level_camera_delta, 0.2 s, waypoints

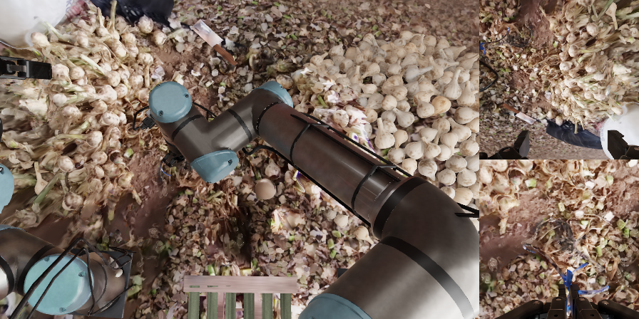R -125 899 297, -1 100 1, 67 0 74, 8. L -388 595 359, 5 89 46, -100 1 9, 88. Camera 1162, 0 95 30, 100 0 0

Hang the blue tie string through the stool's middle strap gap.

R500500499500500500492
